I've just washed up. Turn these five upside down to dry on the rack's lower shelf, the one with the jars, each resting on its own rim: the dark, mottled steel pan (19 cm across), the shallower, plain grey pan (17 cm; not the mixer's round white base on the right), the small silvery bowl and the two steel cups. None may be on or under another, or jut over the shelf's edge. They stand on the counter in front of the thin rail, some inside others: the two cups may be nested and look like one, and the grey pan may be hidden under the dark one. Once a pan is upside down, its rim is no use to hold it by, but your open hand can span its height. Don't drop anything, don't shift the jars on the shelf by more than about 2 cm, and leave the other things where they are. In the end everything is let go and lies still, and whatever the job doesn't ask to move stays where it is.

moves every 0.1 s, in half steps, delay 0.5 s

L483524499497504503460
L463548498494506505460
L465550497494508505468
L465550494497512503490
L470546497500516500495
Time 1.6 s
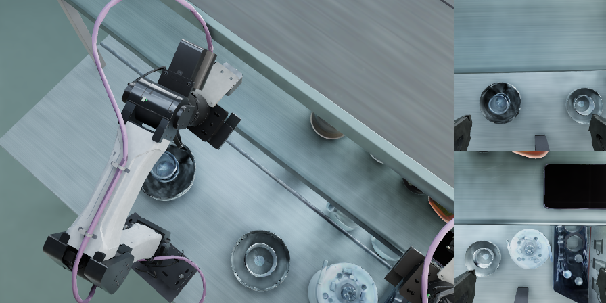C572 R586691254528590534579499438090 L492692331529590533577499436090

L462558496499516501500
L475542499500516500500
L477544499500518500500
L473548500500518500500
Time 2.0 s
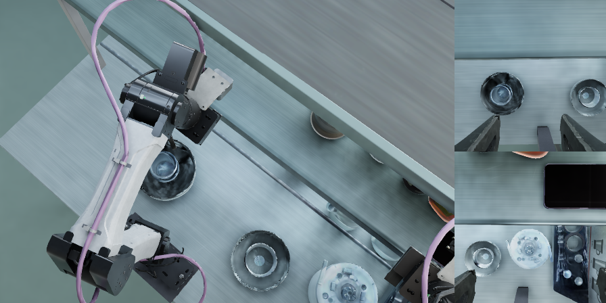C572 R586691254528590534579499438090 L487699331524593528577499436043

L462562496499518501500
L472546496499516501500
L475546499500518500500
L472550501500520500500
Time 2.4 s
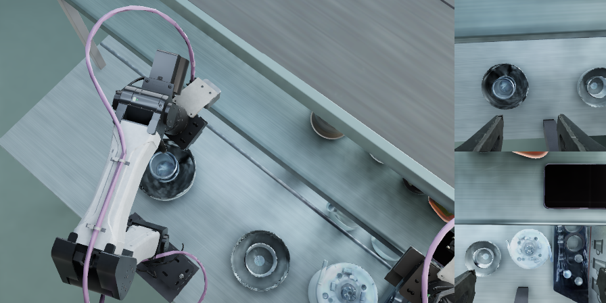C572 R586691254528590534579499438090 L480709330523594524574499433040

L460568498496518501500
L473552497496516501500
L477554502496518501500
L476560503496518501500
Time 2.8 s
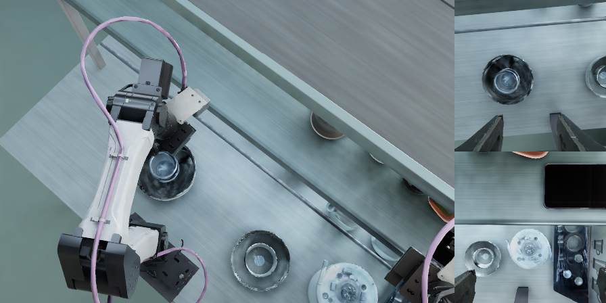C572 R586691254528590534579499438090 L473718330521596520572499430040

L465576499493518504500
L473560497494516502500
L476558503496516501500
L474564507497516503500
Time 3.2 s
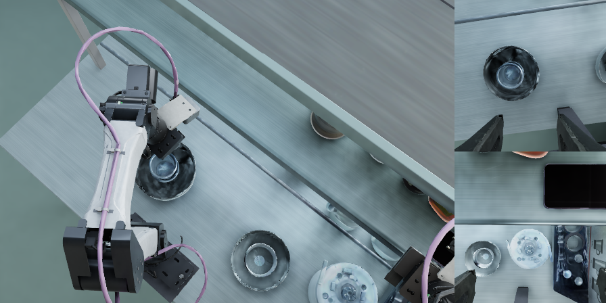C572 R586691254528590534579499438090 L467727330519597516568499427040

L468580507493514504500
L476564503494512502500
L477562510496514504500
L476566516497514505500
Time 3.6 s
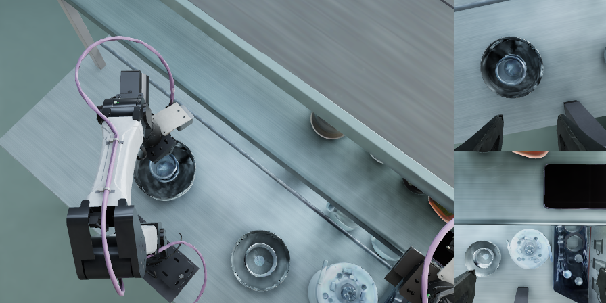C572 R586691254528590534579499438090 L462737330518598511564497423040

L472582514494514505500
L478566506494512505500
L481564512495512507500
L482566522495514507500
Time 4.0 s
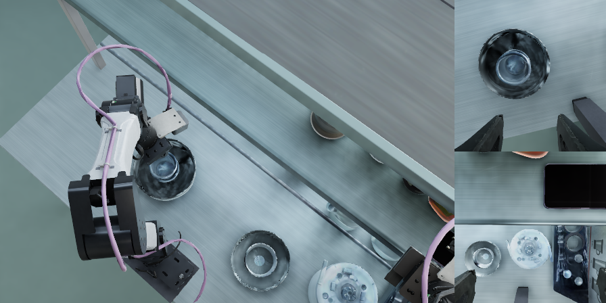C572 R586691254528590534579499438090 L458748331517598507560496420040

L480582523491514508500
L483562517494512505500
L484554530498512507500
L485552537500512508500
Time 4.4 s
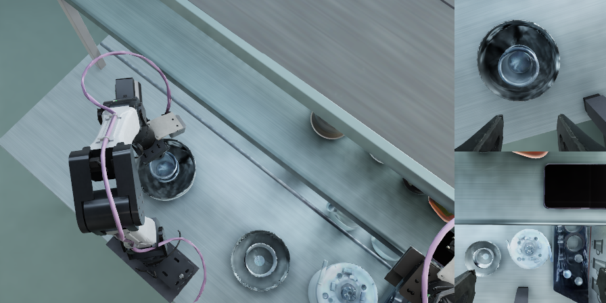C572 R586691254528590534579499438090 L454759334514599503557495418040

L487560536497512508500
L489558523494512508500
L494534514497508505500
L497526511498508504500
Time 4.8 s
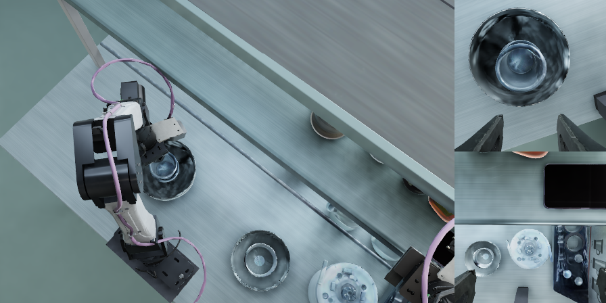C572 R586691254528590534579499438090 L452771335511599497552492415040

L500526508497508503500
L500530506494508502500
L503528503494506502500
L503522500494506502500
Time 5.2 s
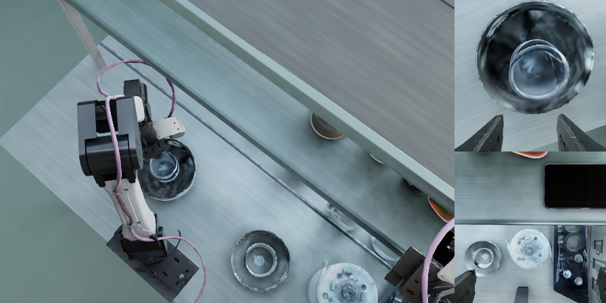C572 R586691254528590534579499438090 L449780340507600496550493413040

L503520500496506501500
L503520500493506501500
L501520499493506501500
L503518497493506501500
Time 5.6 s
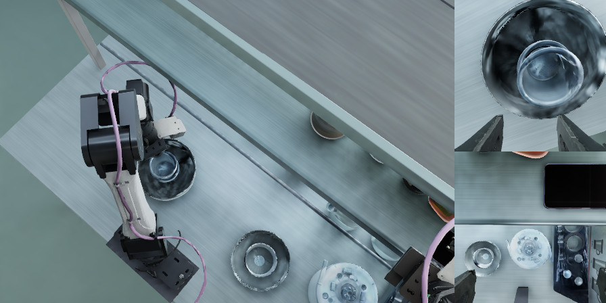C572 R586691254528590534579499438090 L448784343505600496548494412040

L505512493494504500500
L505508490494504500500
L505504490494504500500
L505504488493504498500
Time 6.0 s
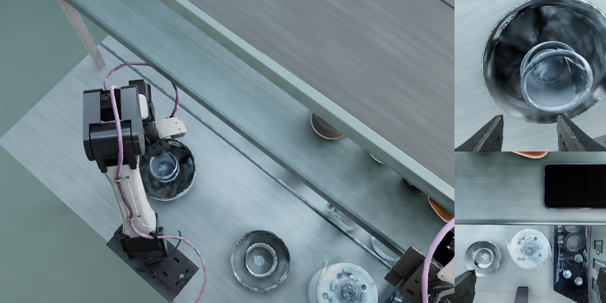C572 R586691254528590534579499438090 L448788344503600495547494412040

L505504488493504498500
L505504488493504498500
L505504488493502498500
L505502488493502498500
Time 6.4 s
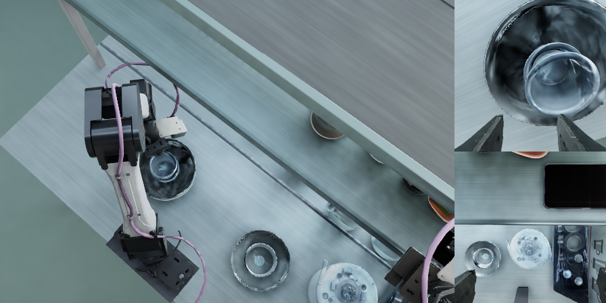C572 R586691254528590534579499438090 L448788345502600496546495412040

L503500489
L503500492
L502500496
hold
hold
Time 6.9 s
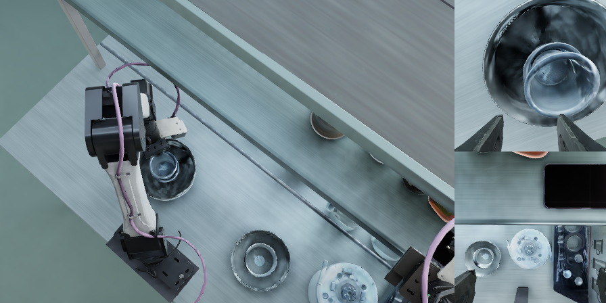C572 R586691254528590534579499438090 L448789345502600495545494411040

hold
hold
L497520500
L494540500
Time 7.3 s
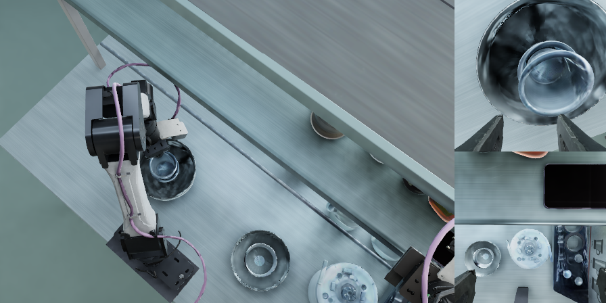C572 R586691254528590534579499438090 L448789343503600492545492411040

L493554501
L494556508
L496534517508500500500
L495530521511500501500
L496526522511500501500
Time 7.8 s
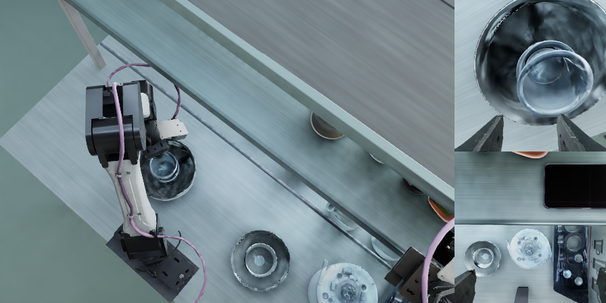C572 R586691254528590534579499438090 L448790343503600491545491411040

L495528518508498500500
L496526514507498499500
L495520515508498500500
L495518515508498500500
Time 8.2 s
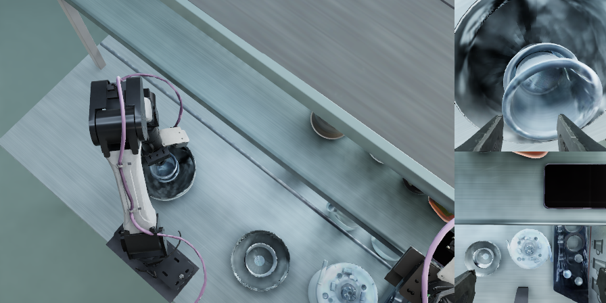C572 R586691254528590534579499438090 L449799341503599489544488411040

L496516514507498499500
L497518511
L497518511
L497514511
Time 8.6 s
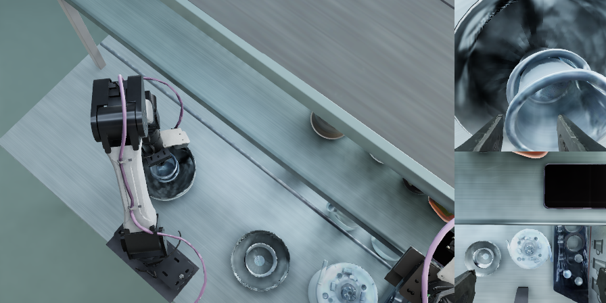C572 R586691254528590534579499438090 L449802341503599489544489411040

L497508511
L497504511
L495502510
L497502508
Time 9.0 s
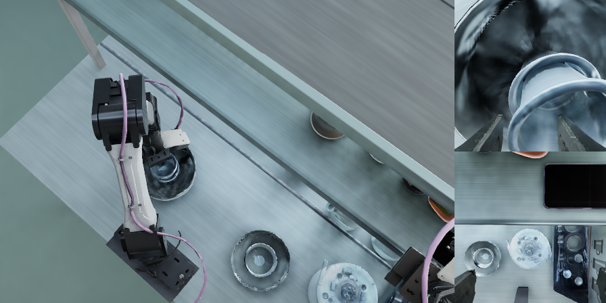C572 R586691254528590534579499438090 L448805342503599490544490411040

L498502507
L497502505
hold
hold
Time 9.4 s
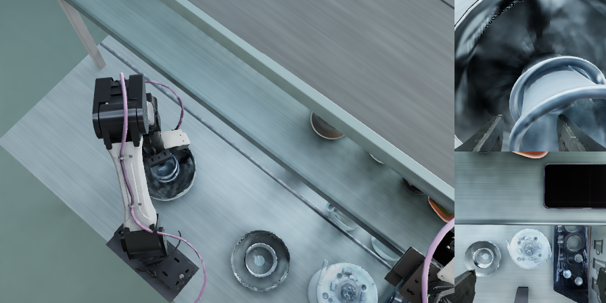C572 R586691254528590534579499438090 L448806342503600491544490411040

hold
L502500496
L502500496
L502500496
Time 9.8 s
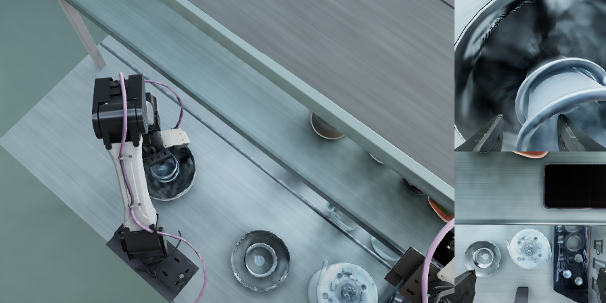C572 R586691254528590534579499438090 L448806343503600493544492411040

L502500496
L502500496
L502500496
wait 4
L499500499499500501460
L499500499499500501460
L499500499499500501482
L500500500500500500489
L499500501500500500489
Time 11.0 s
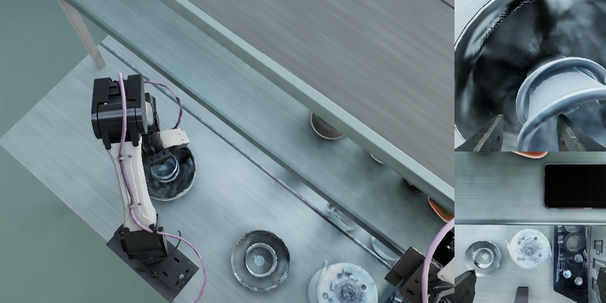C572 R586691254528590534579499438090 L448806343503600493544492411040

L499500501500500500489
hold
hold
L500492500
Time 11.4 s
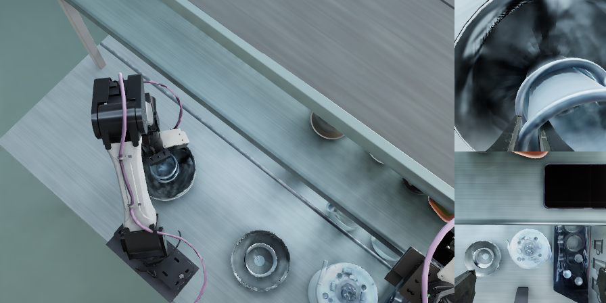C572 R586691254528590534579499438090 L448806343503600493545492411012

L500486500
L500472500
L500460500
L500442500
L498430507
L498442510
L500462506
L500478497
L500482497
L499482501
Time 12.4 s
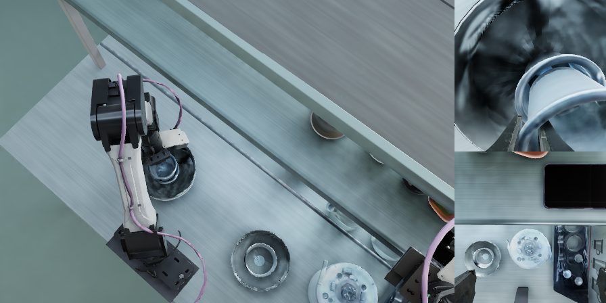C572 R586691254528590534579499438090 L448802342504600492545491411011

L498482504
L498484507
L500488508
L500494503
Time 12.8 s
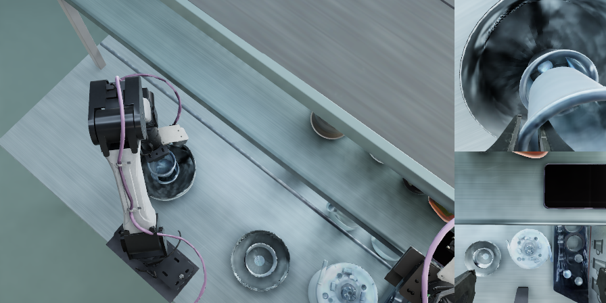C572 R586691254528590534579499438090 L448799343504600492545491411011

hold
hold
hold
hold
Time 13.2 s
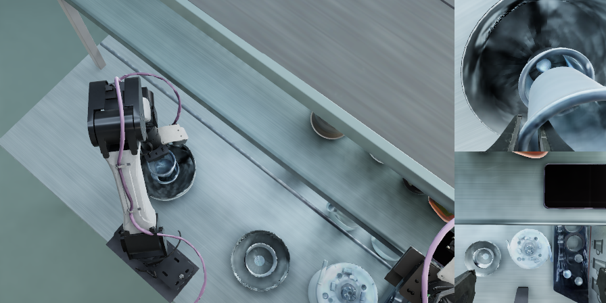C572 R586691254528590534579499438090 L448798343504600492544491411011

hold
R490504498504506507500 L515478492500500497490
R480508496509510513500 L528456483499498493490
R472512496512514519500 L550450469498496486490
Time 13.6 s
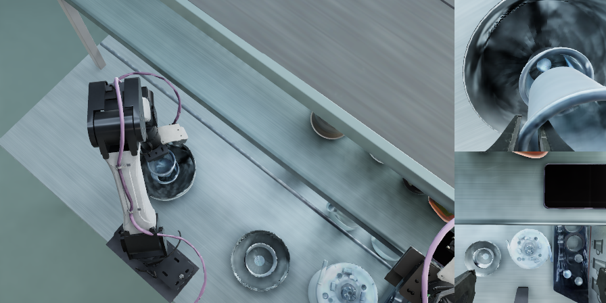C572 R586691254528590534579499438090 L448797343504600492544491411011

R465514497514514522500 L569458460497494479490
R466512498516516524500 L580472448494492476490
R467512500515516526500 L583480440490490474490
R469512501515516526500 L583478442492490473490
R467512502515516526500 L584476450494488473490
R472510501513512521500 L560482468497488479490
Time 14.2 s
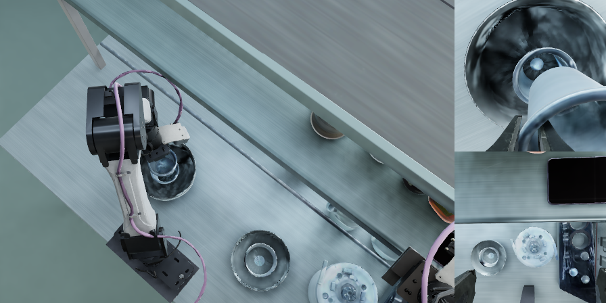C572 R584692254525590535577504436090 L451791341506600494543492410011

R473508503513512521500 L561482470496488477490
R473508503513512521500 L564482467496488477490
R471510504513514523500 L576478456496490474490
R476508503510510520500 L561482470497490479490
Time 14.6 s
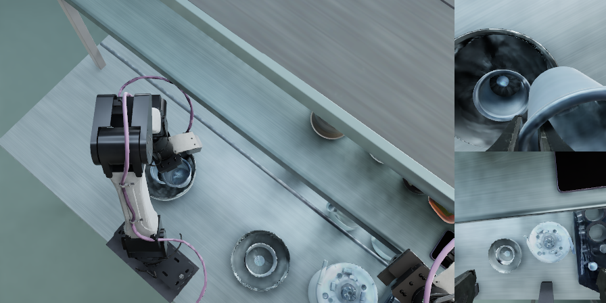C572 R581693254519590539570516431090 L463787331517598490543484411011

R474506504510510520500 L561480475497488479490
R474508504511512522500 L565478474497488476490
R471512504514514525500 L575474460496488471490
R476508503512512519500 L563480471497490476490
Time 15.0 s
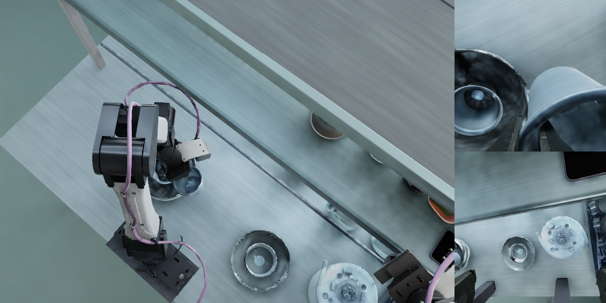C572 R578695254513590542564525428090 L471783324526596488543478412011

R476506506512510519500 L562476474496490474490
R475504508513512521500 L568472474497490473490
R474508507514512525500 L579464465496490469490
R478506506512510519500 L564472475496490474490
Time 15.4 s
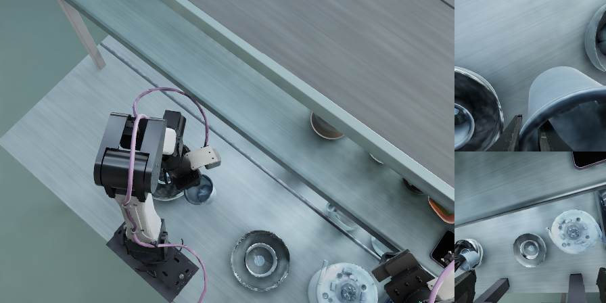C572 R575697254507589545557534425090 L481779316535593486542472414011

R478504506512510519500 L564468478494488473490
R477504507513512521500 L568464477493490471490
R474504507513514523500 L579456465493492466490
R480502507512510519500 L562464477494492473490
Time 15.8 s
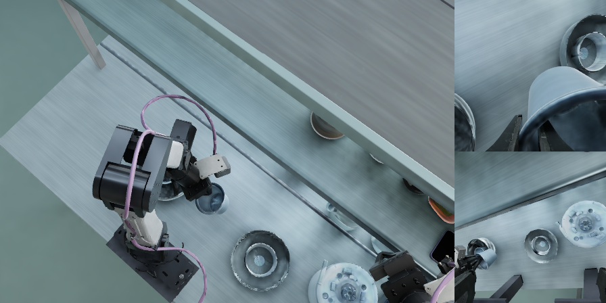C572 R573698255503588548550540424090 L488776310543589486540467414011

R481502509513510518500 L562460477492490470490
R478504509513512521500 L567454476491492468490
R475504508516514524500 L577444466491494463490
R483500507513510518500 L561454478492494470490
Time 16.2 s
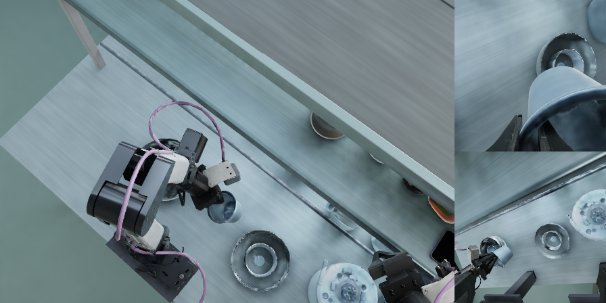C572 R571699255498586551542547422090 L496772304552584485538462416011

R483500507513510518500 L561450478488494468490
R481500509514512519500 L564446475486496467490
R475502508516514524500 L571436466487498461490
R481500509513510518500 L558446475489498467490
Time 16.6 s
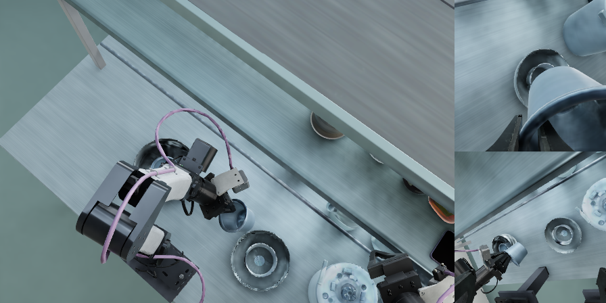C572 R568700255494584554533553422090 L504767297561578483534455417011

R482498510513510518500 L559438479489498467490
R482500510514510519500 L564432478488498465490
R478502509516512524500 L571420469487502461490
R483500507513510518500 L556434479489502467490
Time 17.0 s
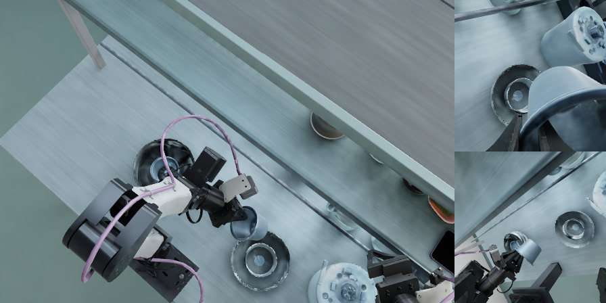C572 R566701256489581558522559422090 L512760290570568479527447420011

R483496507513510518500 L559428485489500467490
R481496509514510519500 L563420484488500465490
R478500509516512524500 L569408476487502461490
R483500507513510521500 L557422486491500465490
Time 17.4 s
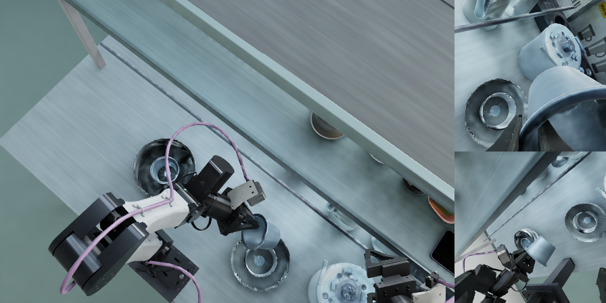C572 R564702256486577562513563423090 L519753284578558475520440423011

R484498509514510519500 L557418492491498465490
R484498509514510519500 L563412492489498464490
R480500507516512524500 L573400489489498461490
R483496507513510518500 L561416499493496466490
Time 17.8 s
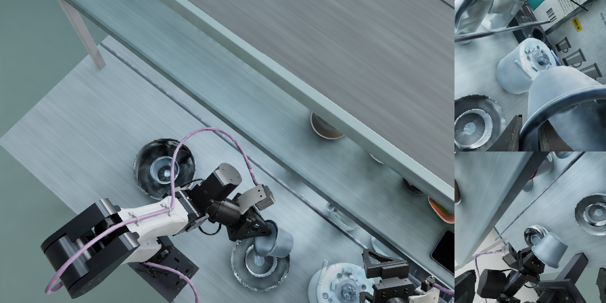C572 R562703257483574565503567425090 L525746280583548471513433427011

R485496508513510518500 L565410509495492464490
R485494508513508518500 L567408515496490463490
R484498506513508521500 L570406513496492463490
R484498506513508518500 L564408512498492464490
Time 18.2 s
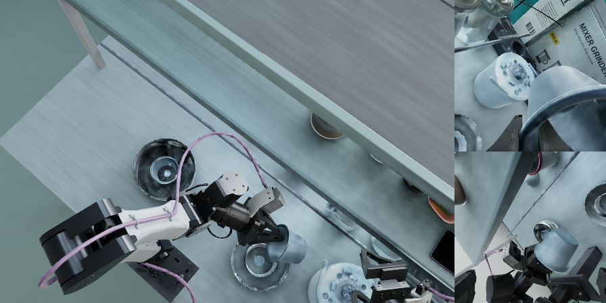C572 R560704257481570568494569428090 L531739276586539467507428431011

R487496506510506515500 L554416513499492466490
R487494506511504512500 L549424513499494469490
R490494506511504512500 L543432512499494472490
R490496504509504510500 L540434512500494473490
